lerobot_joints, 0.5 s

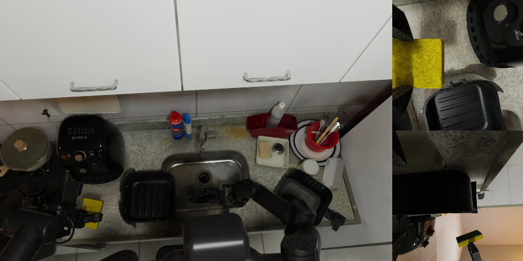R joints -30 -27 66 -64 76 -42 -39, 316 84 64, 5 100 -6, 7 5 100, 94. L joints -56 122 -65 -135 101 54 3, 239 443 225, 25 -8 -96, -24 -97 2, 65. Camera 40 38 1377, 42 -2 -91, -6 -100 0
{"right_j1.pos": -30.2, "right_j2.pos": -27.0, "right_j3.pos": 66.0, "right_j4.pos": -63.7, "right_j5.pos": 76.0, "right_j6.pos": -41.5, "right_j7.pos": -39.1, "right_grip.pos": 99, "left_j1.pos": -55.7, "left_j2.pos": 121.6, "left_j3.pos": -65.4, "left_j4.pos": -134.5, "left_j5.pos": 100.9, "left_j6.pos": 54.1, "left_j7.pos": 2.8, "left_grip.pos": 68}

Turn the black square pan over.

{"right_j1.pos": -30.8, "right_j2.pos": -24.4, "right_j3.pos": 67.4, "right_j4.pos": -59.4, "right_j5.pos": 79.8, "right_j6.pos": -39.1, "right_j7.pos": -44.2, "right_grip.pos": 99, "left_j1.pos": -55.7, "left_j2.pos": 121.6, "left_j3.pos": -65.4, "left_j4.pos": -134.5, "left_j5.pos": 100.9, "left_j6.pos": 54.1, "left_j7.pos": 2.8, "left_grip.pos": 57}
